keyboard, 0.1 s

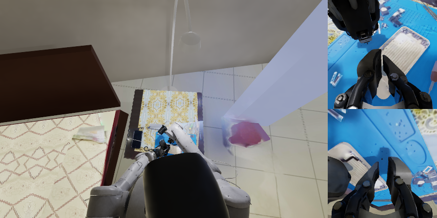R 78 1254 330, 0 100 1, 66 -1 75, 11. L 49 1246 276, 79 38 48, 52 0 -85, 0. Camera 1277, 0 90 43, 100 0 0

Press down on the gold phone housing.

R> f1 L> a1 w1
